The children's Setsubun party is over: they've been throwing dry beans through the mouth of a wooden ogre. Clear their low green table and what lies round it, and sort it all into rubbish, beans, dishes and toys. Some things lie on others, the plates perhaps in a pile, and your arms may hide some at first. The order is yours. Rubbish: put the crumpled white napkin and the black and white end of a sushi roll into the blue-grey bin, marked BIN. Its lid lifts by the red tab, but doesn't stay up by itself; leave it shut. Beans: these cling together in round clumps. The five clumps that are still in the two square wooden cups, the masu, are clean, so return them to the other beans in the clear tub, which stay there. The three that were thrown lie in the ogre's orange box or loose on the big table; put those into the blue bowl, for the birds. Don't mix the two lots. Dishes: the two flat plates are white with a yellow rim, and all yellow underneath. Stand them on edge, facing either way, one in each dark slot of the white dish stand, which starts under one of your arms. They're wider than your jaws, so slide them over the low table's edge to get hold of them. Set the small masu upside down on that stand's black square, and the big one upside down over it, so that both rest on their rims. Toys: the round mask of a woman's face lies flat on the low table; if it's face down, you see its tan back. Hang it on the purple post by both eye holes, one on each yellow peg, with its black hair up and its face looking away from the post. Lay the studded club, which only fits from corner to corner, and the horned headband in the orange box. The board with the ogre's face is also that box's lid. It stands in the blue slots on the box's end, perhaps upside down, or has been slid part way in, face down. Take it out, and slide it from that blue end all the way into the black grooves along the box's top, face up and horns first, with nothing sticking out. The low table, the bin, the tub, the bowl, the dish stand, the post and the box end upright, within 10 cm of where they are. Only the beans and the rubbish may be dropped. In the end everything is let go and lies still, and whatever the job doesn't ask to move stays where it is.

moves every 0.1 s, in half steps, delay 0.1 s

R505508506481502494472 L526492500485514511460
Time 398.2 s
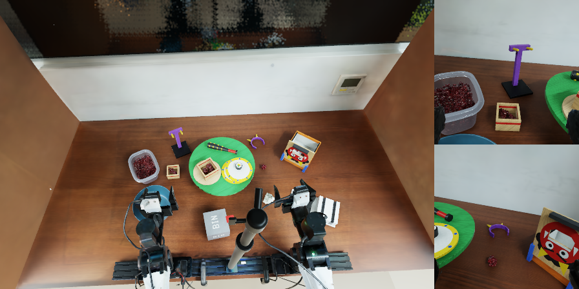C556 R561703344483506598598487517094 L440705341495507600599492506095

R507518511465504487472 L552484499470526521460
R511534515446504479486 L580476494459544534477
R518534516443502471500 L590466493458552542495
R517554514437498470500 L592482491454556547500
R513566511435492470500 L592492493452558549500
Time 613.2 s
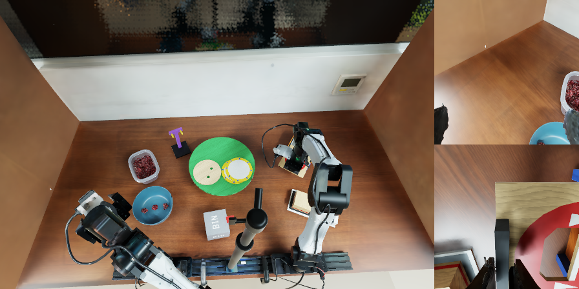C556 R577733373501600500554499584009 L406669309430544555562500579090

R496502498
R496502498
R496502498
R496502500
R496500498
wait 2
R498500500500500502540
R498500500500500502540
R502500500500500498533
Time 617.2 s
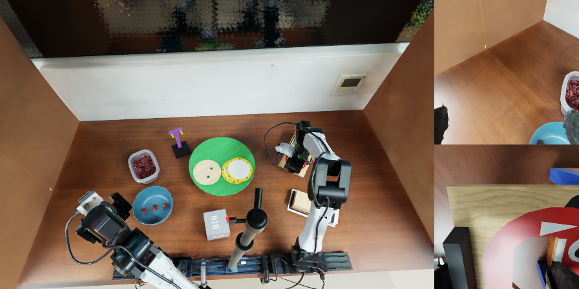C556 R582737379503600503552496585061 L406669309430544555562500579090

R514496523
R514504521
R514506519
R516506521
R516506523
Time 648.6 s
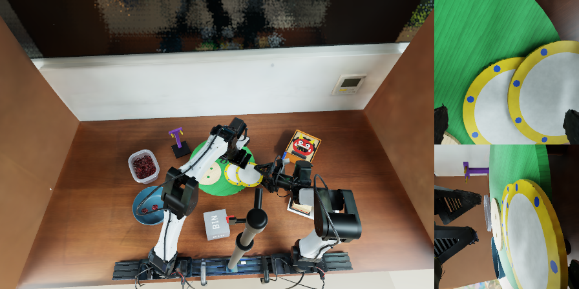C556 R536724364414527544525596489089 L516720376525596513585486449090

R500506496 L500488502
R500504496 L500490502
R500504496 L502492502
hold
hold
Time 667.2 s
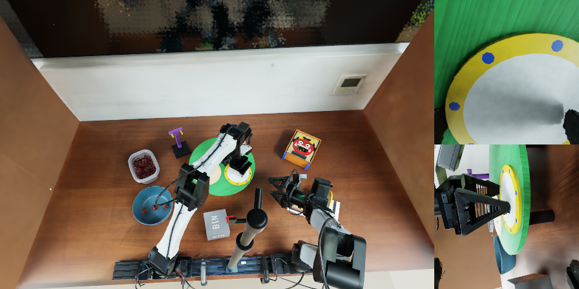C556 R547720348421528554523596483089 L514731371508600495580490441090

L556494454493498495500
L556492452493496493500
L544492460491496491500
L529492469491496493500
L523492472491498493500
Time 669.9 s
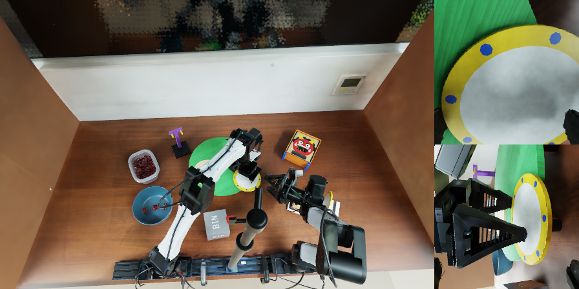C556 R543720351419525552525597493089 L523730364511599491580486442091

R460544522478508504500 L456462561508498497500
R464536526480510504500 L452466561506498497500
R474518525484512504500 L456480542502502502500
R480504526488516503500 L462490528498504502500
R494496523494514503500 L478502520
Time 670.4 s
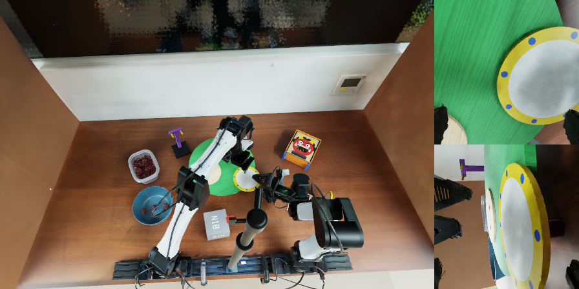C556 R533726355418527550524596488089 L515719370512599493581486444091

R502500516494512503500 L488508521
R507504509494508501500 L494514519
R504502504494506501500 L494518517
R502502504 L494516517
L494518517
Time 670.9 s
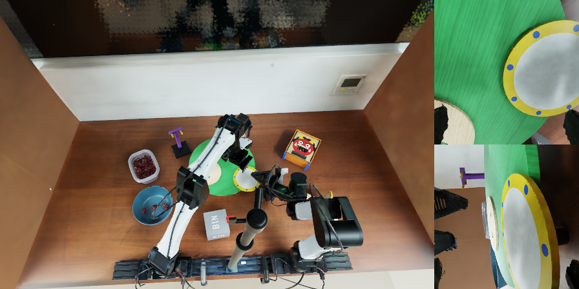C556 R533726358420528553524596485089 L514718371511599493580486442091

L493514515
L495508511
L499500506
hold
hold
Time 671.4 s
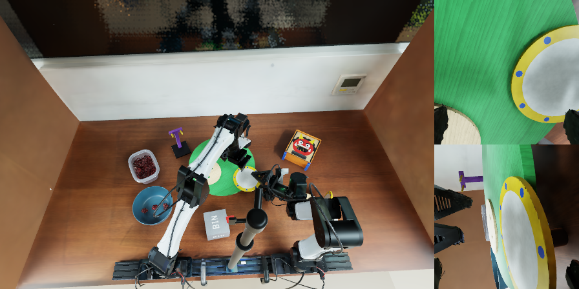C556 R533726358421529554523596483089 L513720373511599493580486442091

hold
hold
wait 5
R502494498502500500460
R504490498504500500460
R504492496504500500460
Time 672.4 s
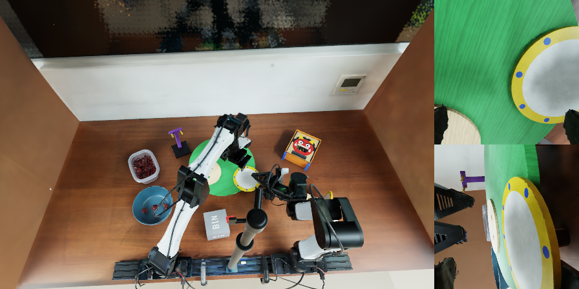C556 R533725358421528554523596485059 L513720373511599493580486442091

R506498495500500500460
R507500493498500500461
R507500491498500500481
R505502491498498500495
R507508491496498500495
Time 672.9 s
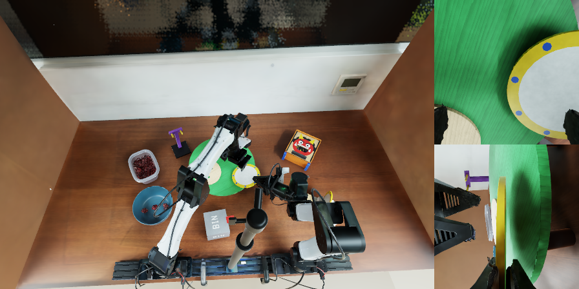C556 R533724358421527555523596485005 L513720373511599493580486442091

R507508491498498500495
R505506493
R503504492
R503504492
R503504492
R503504492
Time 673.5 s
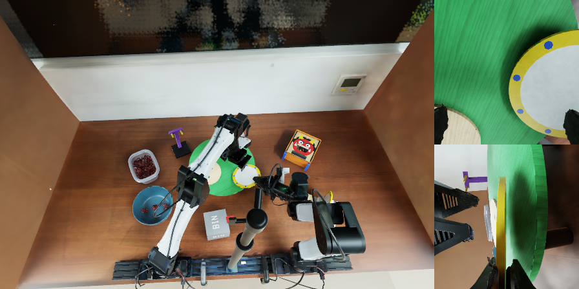C556 R533724358421528555523596484005 L513720373511599493580486442091

R501506492
R499506492
R499506494
R500504498
hold
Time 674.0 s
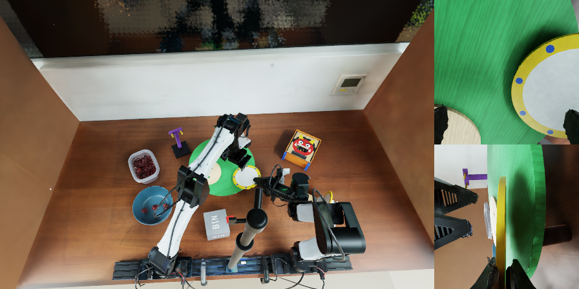C556 R533724357420527554523596485005 L513720373511599493580486442091

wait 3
R512466501502502500495
R524426502508504497495
R558396515527512483495
R583384532543516470495
R607390552548524453495
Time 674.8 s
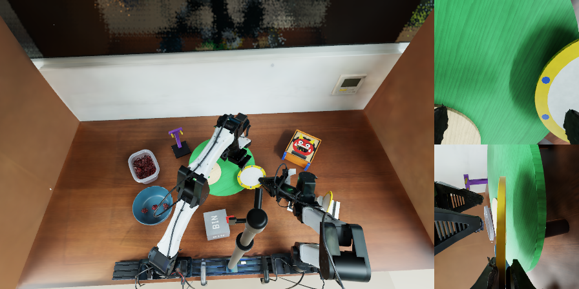C556 R540718355424532557525595481005 L513720373511599493580486442091

R619396565545528443495
R634406576536534436495
R648418578526540431495
R657422565513542428495
R664428555505544427495
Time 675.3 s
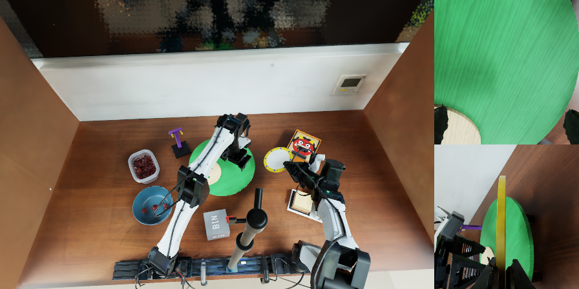C556 R565703366450542576550585485005 L513720373511599493580486442091

R658434537499540430495
R651442524494536434495
R637456509486530441495
R629462500481528446495
R621472484475524448495
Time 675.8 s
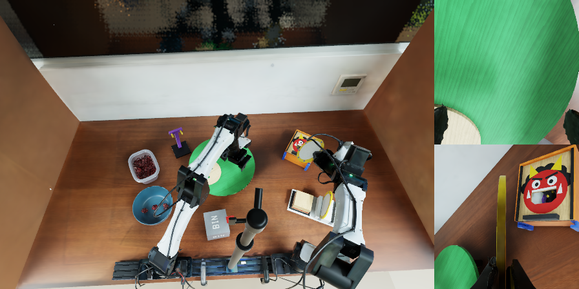C556 R593695370487561578572561465005 L513720373511599493580486442091

R620476474471520449495
R615488461463516451495
R610496453457512454495
R595510441450504461495
R584518432447498467495
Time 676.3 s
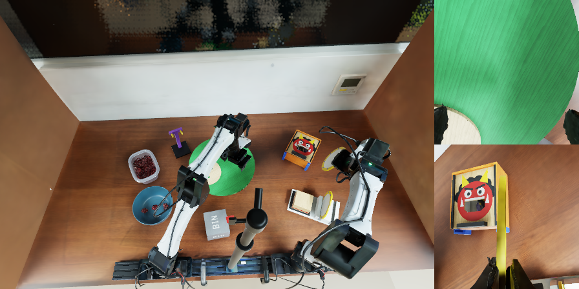C556 R612697362510580559578531445005 L513720373511599493580486442091

R565526425443490475495
R553532421444484481495
R530542415443478491495
R513552408442474500495
R500546416448470507495
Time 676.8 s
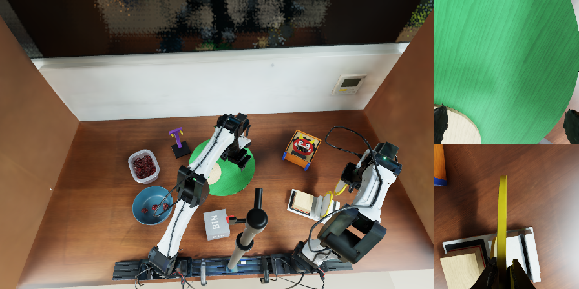C556 R619708345508597523584506445005 L513720373511599493580486442091

R493538422455470510495
R490520437467472509495
R489508449476476506495
R495502466484484502495
R498500478488490499495
